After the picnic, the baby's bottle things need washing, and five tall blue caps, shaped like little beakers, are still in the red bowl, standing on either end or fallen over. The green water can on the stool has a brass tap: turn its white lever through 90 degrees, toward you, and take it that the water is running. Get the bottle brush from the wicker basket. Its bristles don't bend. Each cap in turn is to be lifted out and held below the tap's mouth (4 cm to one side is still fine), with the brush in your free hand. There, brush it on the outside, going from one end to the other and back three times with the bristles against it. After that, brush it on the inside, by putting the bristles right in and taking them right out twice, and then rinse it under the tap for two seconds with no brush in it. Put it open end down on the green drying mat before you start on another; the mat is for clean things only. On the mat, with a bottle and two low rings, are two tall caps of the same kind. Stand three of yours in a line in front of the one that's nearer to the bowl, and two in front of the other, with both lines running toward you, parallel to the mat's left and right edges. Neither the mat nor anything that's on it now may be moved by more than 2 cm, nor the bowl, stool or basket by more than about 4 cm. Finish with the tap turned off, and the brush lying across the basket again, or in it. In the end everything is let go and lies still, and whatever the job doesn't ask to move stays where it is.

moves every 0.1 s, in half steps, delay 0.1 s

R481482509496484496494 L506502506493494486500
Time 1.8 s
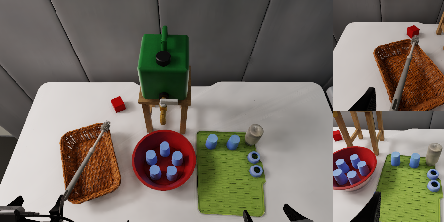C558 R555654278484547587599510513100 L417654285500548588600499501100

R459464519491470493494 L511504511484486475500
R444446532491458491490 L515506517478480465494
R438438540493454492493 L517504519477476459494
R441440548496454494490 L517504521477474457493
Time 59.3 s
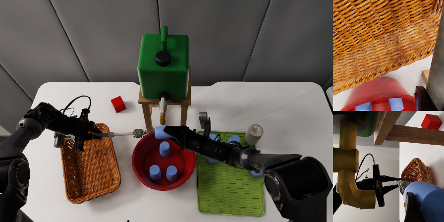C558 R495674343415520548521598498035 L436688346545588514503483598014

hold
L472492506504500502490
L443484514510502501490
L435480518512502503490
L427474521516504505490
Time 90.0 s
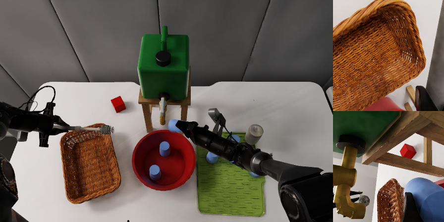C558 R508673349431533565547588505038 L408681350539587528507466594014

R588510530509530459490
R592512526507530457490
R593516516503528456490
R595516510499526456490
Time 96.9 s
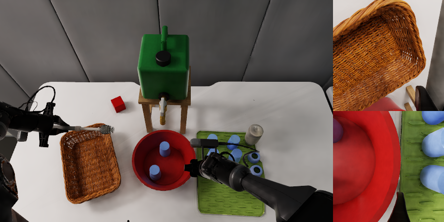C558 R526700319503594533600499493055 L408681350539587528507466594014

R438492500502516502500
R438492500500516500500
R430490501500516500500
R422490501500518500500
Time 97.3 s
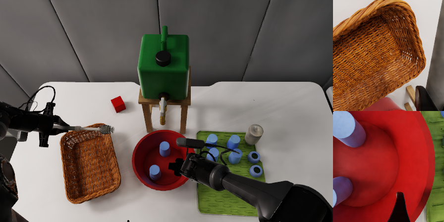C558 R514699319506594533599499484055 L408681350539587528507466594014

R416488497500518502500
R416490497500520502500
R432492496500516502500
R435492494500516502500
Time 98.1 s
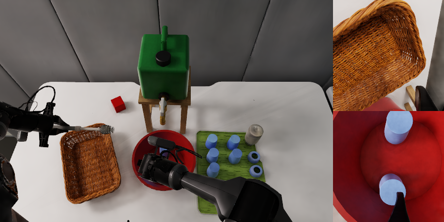C558 R492698319512594532595499469055 L408681350539587528507466594014

R470494496498508502500
R472494496498506502500
R474494496498506502500
R476496496498506502500
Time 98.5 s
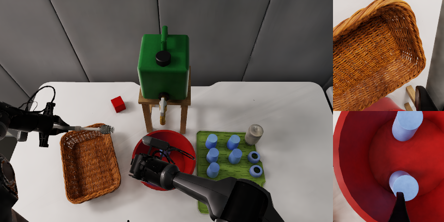C558 R488697319513594532594499466055 L408681350539587528507466594014

R478496495498506502500
R478494495498506502500
R480494495
R486494497
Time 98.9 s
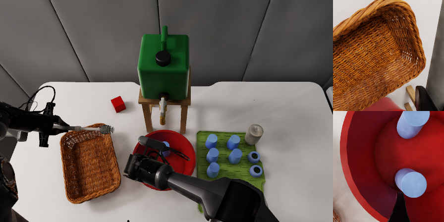C558 R485697319513594531593499464055 L408681350539587528507466594014

R492496497
R494496496
R494496496
R494496496
R494494498
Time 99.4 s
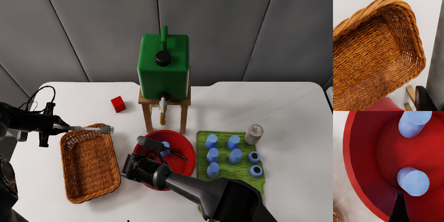C558 R484697319513594531593499464055 L408681350539587528507466594014

R496496498
hold
hold
hold
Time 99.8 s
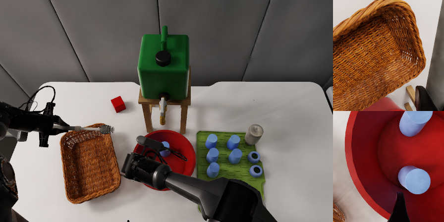C558 R483697318513594531593499463055 L408681350539587528507466594014

hold
R500528506
R503558512
R503560514
R505564516
R509560519
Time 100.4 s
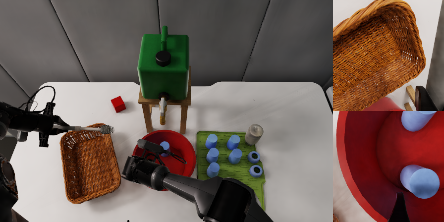C558 R483703318513595529593499463055 L408681350539587528507466594014

R511556521
R509552519
R507534518
R507520514
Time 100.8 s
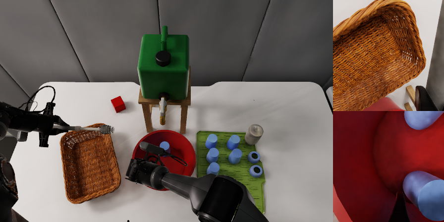C558 R483712320513595529593499462055 L408681350539587528507466594014

R507508510
R507504508
R507504508504500498460
R507504508504500498460
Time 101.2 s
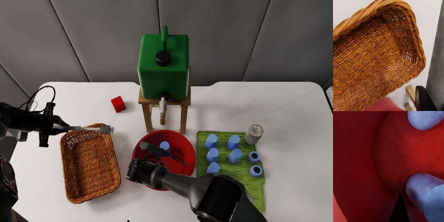C558 R483713321513595530593499463049 L408681350539587528507466594014

R506504506502500498460
R504504504500500500463
R504504502500500500463
R504504502500500498463
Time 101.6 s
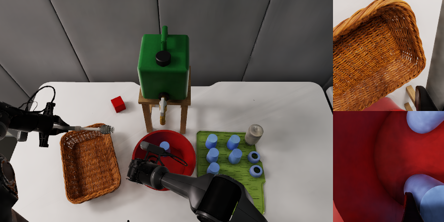C558 R484713321513594531593499462038 L408681350539587528507466594014

R502476502509500511490
R498450502518500523490
R496434504520500535490
R487420509523498545490
R485428517521496549490
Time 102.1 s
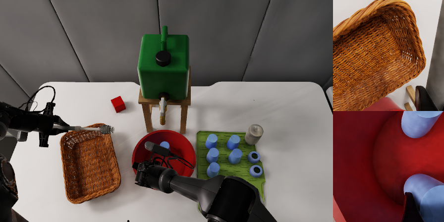C558 R486709321504593537592511463038 L408681350539587528507466594014

R487440523517494549490
R492456533515492547490
R496464536513490545490
R500466538515490545490
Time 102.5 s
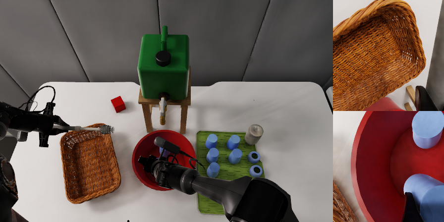C558 R486703325481588544587536466038 L408681350539587528507466594014

R503464540515490543490
R501456542517490545490
R499450544521492545490
R499442544521492545490 L527502512
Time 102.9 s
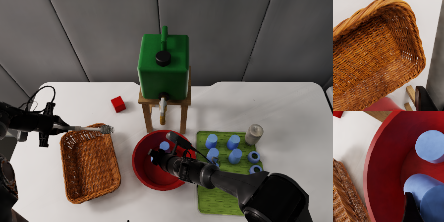C558 R489701331461579548578555472038 L408681350539587528507466594014

R497438544523494543490 L556504526500502498490
R494444534518496535490 L558504528
R494442530518494533490 L566506534500500498490
R498438530518492535490 L570510536500498496490
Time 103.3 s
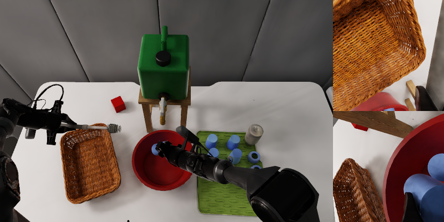C558 R491696337446566553566572478038 L416680352541587527509467594014

R498442526516492531490 L560510532
R497440522516492533490 L568512530
R499438520514492535490 L574510529500498496490
R499444516512492531490 L566510528
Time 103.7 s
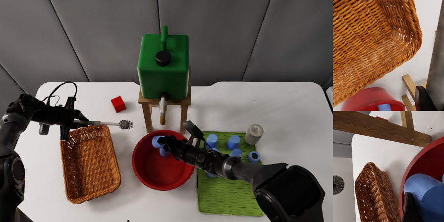C558 R492690341435552555554583485038 L426681356542587526509467594014

R501446514510490533490 L568510524500500496490
R503450508510490531490 L568508522
R504452506508490532490 L567508520500498496490
R500462504507492522490 L547508517
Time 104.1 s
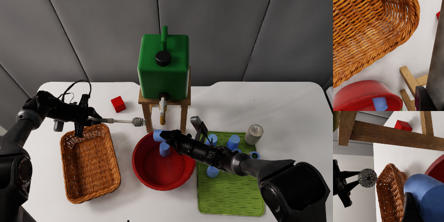C558 R494683343425538555539591490038 L437681358544586525510467594014

R498466502505494520490 L537508514
R498470500505494516490 L533508512502498498490
R500470500505494516490 L535508512
R500472502505494516490 L533508512500498496490
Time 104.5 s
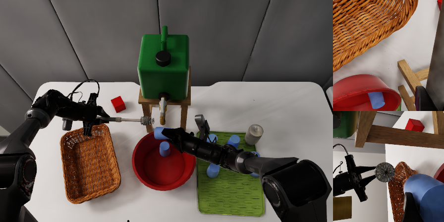C558 R495679343421530553531595492038 L443682359545586525510467594014

R500474502505494514490 L529508510
R500476500505496512490 L525506510
R498476500505496510490 L525506510
R498476500505496510490 L525506510
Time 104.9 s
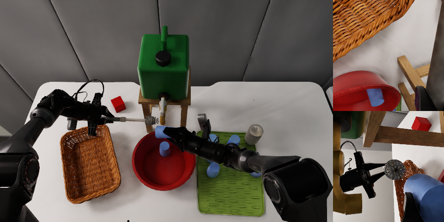C558 R495677343418525551526596494038 L447682360546586524510468594014

R498478502505496510490 L525506510
R498480502505498508490 L517506509
R496484502504498506490 L511506509
R496484504504498506490 L507506510
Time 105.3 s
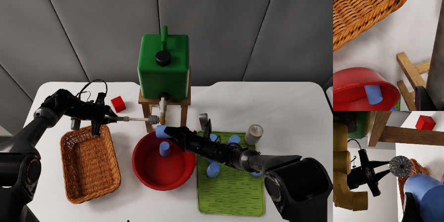C558 R496676343416523550523597494038 L449682360546585524510468594014

R496486504 L507508508
R494486504 L507508508
R494486504 L505508508
R496488504 L504506506
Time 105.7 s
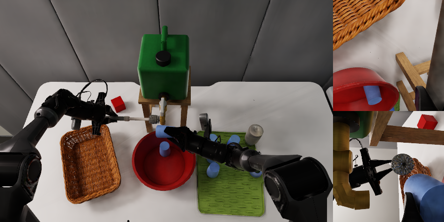C558 R496675343416521549522598495038 L450682360546585525509467594014

R496492502 L502502504
R496494502
R498496500
hold
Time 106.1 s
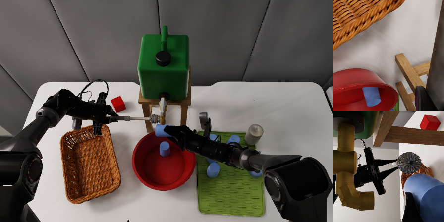C558 R496674343415520549521598496038 L450683361546585525509468594014

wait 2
L502504502490504501490
L504506504480506503490
L504508500472508506490
L503510490468510508490
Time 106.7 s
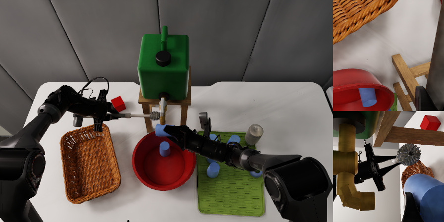C558 R496674343415520550521598496038 L451683364546586522509471595014

L499510486476514508490
L497508484486518507490
L525500478492514505490
L554492474496510504490
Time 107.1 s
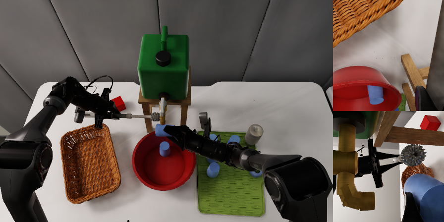C558 R496674343415520550521598496038 L451684363544589511514481597014

L564488474496506502490
L570482473
L571478475
L563476480
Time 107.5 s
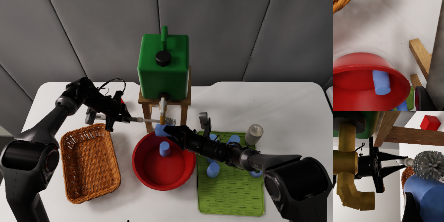C558 R496674343415520550521598496038 L461684360544589506518484597014

L537482488
L512486495
L468494506
L437502514
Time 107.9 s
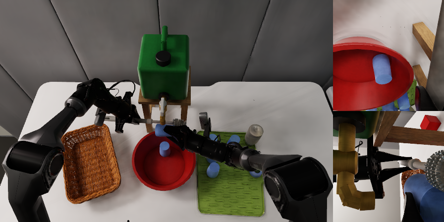C558 R495674343415520549521598496038 L470682357544590505518485597014

L427504517
L417508515
L415512512
L420516507
